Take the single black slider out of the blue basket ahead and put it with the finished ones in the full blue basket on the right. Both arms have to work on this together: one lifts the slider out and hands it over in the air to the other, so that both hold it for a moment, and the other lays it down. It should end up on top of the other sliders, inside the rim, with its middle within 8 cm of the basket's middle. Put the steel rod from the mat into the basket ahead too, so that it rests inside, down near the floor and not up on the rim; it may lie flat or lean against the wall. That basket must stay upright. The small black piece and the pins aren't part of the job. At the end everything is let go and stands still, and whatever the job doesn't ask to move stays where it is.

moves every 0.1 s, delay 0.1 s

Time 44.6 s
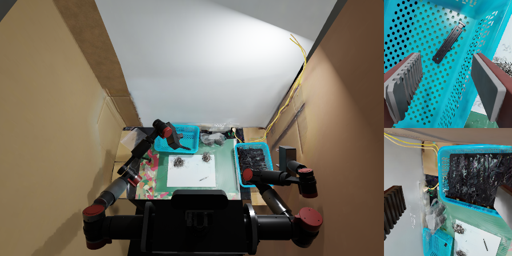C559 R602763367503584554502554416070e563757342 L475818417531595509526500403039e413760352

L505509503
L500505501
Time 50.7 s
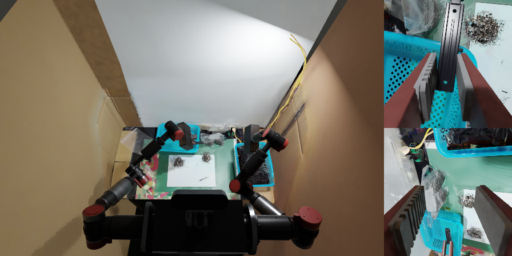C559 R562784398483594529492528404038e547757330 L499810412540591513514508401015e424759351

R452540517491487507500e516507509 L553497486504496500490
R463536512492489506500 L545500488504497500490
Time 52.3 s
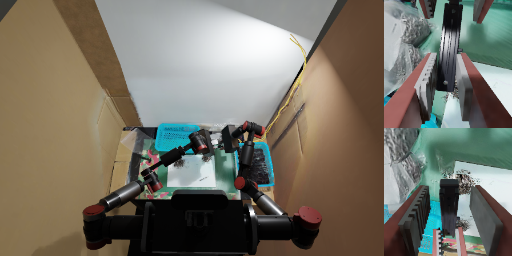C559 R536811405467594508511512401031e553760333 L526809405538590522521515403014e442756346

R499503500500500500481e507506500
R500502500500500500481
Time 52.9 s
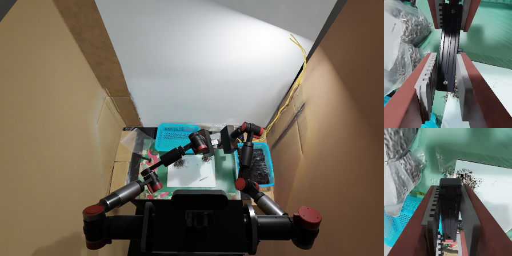C559 R535812405466594508511513401014e554762332 L525810405538590522521515403014e442756346

hold
hold
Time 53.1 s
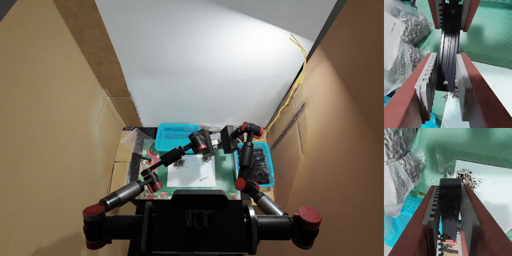C559 R535812405466594508511513401014e554762332 L525810405538590522521515403014e442756346

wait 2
L500500500500500500517
L500499500500500500517
R509499500 L500500500500500500511
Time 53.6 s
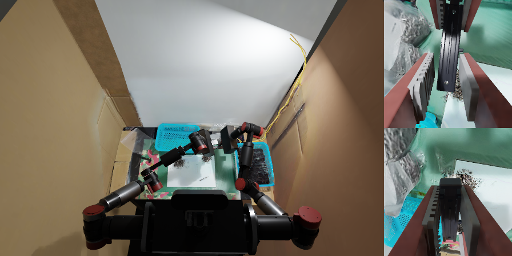C559 R535812405466594508511513401014e554762332 L525810405538590522521515403024e442756346

R518497500
R528496498500510499490
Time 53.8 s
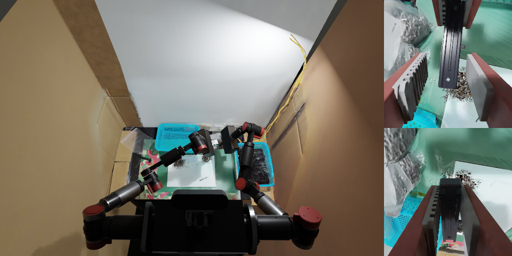C559 R537812405466594508511512401014e555762332 L525810405538590522521515403030e442756346

R535495495500519498490
R538496489500524498490
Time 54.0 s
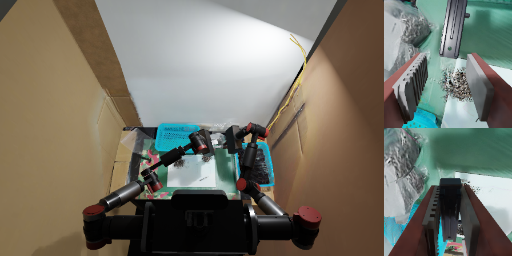C559 R544810405468594512502513401014e555764331 L525810405538590522521515403030e442756346

R539496486500526498490
R538497483500527498490 L497501490499499501492
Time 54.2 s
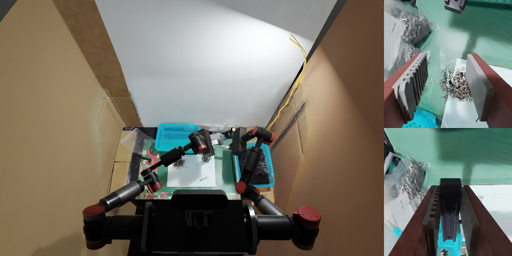C559 R553809403473595517483513402014e555766328 L525810405538590522521515403030e442757346

R538498482500527498490 L493501479497497502492
R537501480499527497490e500513482 L488505464494494504495
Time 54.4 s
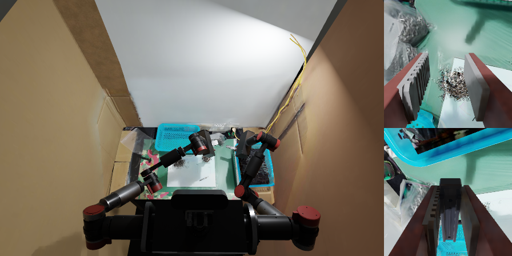C559 R561809399478595522463513408014e553769324 L525809402537590522523514404025e442758345

R537503479499527497490e501514483 L485507454492493506500
R537507479500526497490 L484509450492493506500
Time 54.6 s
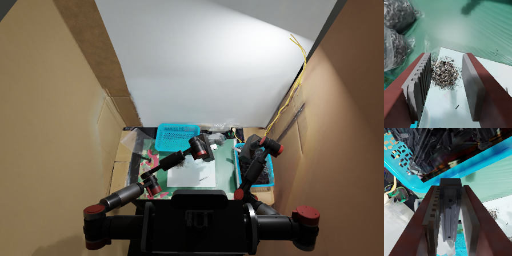C559 R569809394485596525445513417014e553771321 L522810394533593519527510404023e441762342

R536512478500527497490 L484510451492492506500e508524474
R528518482500519498490 L485516453491492506500e511523471
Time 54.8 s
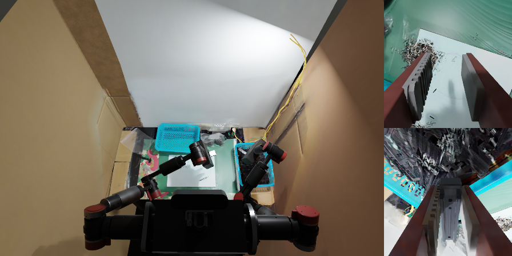C559 R577810390492596528430515430014e552774317 L518812383527595515532506405023e442766338

R521524485500512499490 L487521453491491506500
R512523490500506500490e508513484 L490523466495495504500
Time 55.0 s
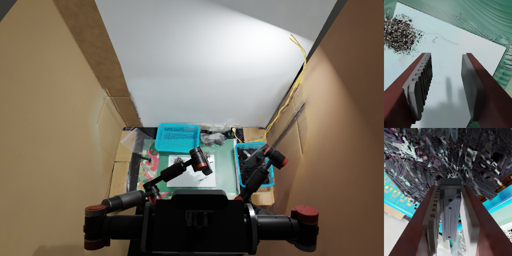C559 R582815386498596528422516440014e552776312 L515816373522597510538501408023e443771332

R506519495e510512488 L494523479
R504512498 L497517490
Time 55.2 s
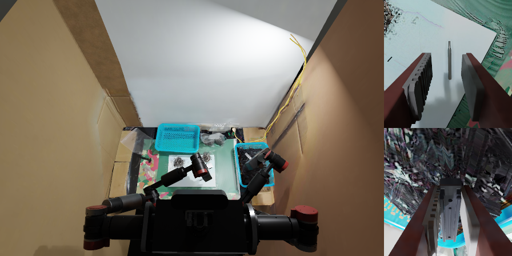C559 R584819384498596529419515443014e553778309 L513820367519598508540500408023e443775329

R501507499 L498511497e505507486
R500503500 L499505500e507504489
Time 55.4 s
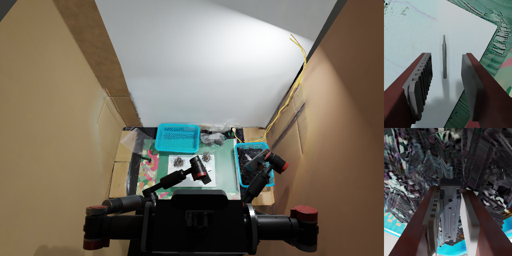C559 R585821384498596528420515442014e554779308 L512824365519598508540500408023e442777326

L501502499
hold
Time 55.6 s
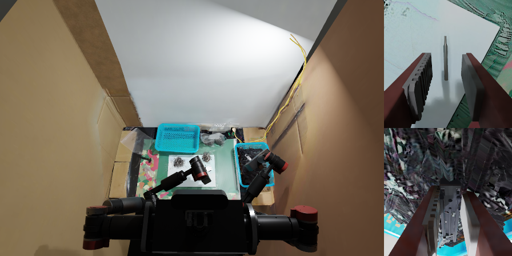C559 R584822384498596528420515442014e554779308 L512824365519598509540500408023e443778324

hold
hold
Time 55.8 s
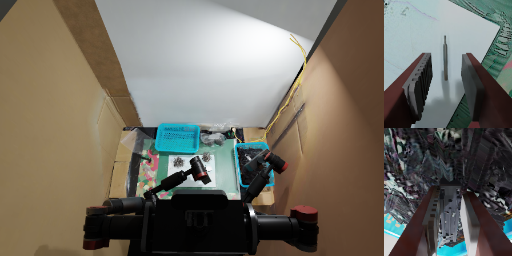C559 R584822384498596528420515442014e554779308 L512824365519598508540500408023e443778324

R500500500500500500517 L499507500
R500500500500500500517 L499515500
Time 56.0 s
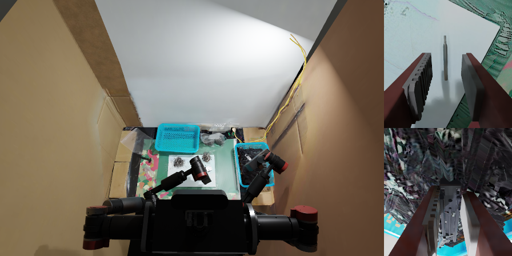C559 R584822384498596528420515442016e554779308 L513825365519598508540500408023e443778324

R500496500500500500512 L498525500499499500500
R500492500 L498533500e500509486
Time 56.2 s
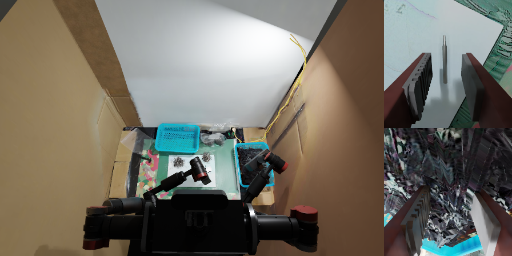C559 R584822384498596528420515442030e554779308 L512829365520598508541499409023e442779323

R500484499 L499529500e502508485
R499477500e505499511 L500522499
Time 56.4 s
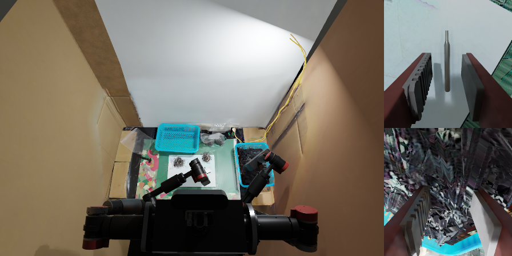C559 R585820384498596528419515443030e554779309 L512836366519598508541499409023e442780321

R498469501e506496515 L500514500
R497464500 L500509500
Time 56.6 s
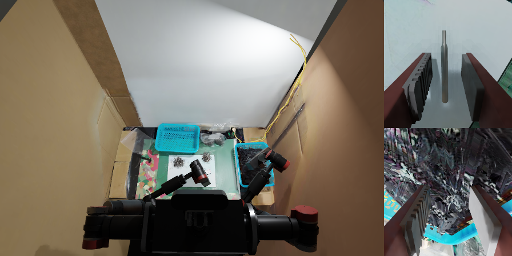C559 R584814384498596528420515442030e554778311 L512839366520598508541499409023e442781319

R496468501 L500504500500500500483
R496474501 L500502500500500500483e505501493
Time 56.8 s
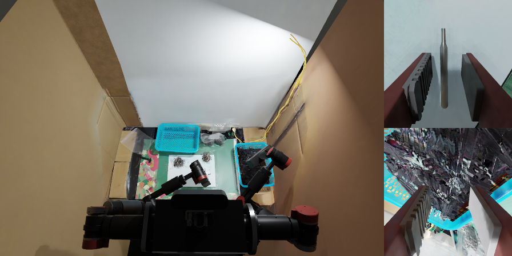C559 R584807384498596528419515443030e555776315 L512841366520598508541499409019e442781319

R497482500 L500501500500500500492e506501492
R498488500
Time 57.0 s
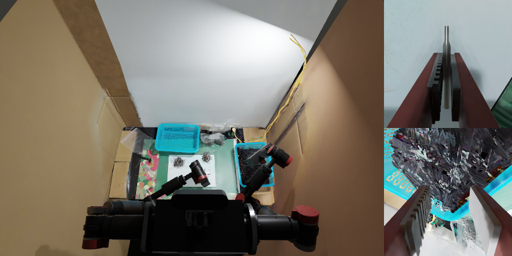C559 R583802384498596528419515443030e555775318 L512841366520598508541499409005e442782318

R499495500
hold
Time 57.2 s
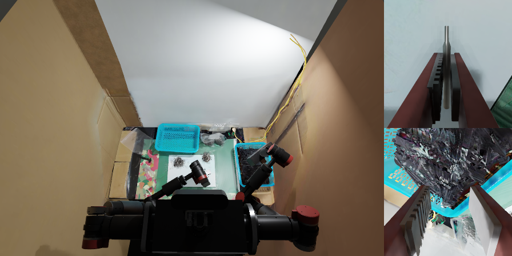C559 R583800384498596528419515443030e555774319 L512841366520598508541499409005e443782317

hold
hold
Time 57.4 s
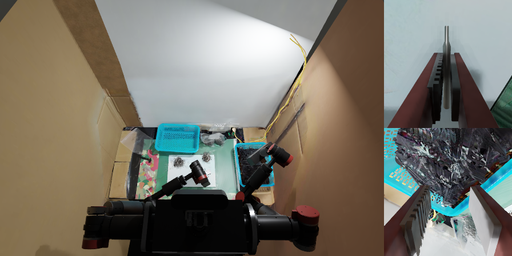C559 R583800384498596528419515443030e555774319 L512841366520598508541499409005e443782317

L499491501500500500495
L499483501500500500495
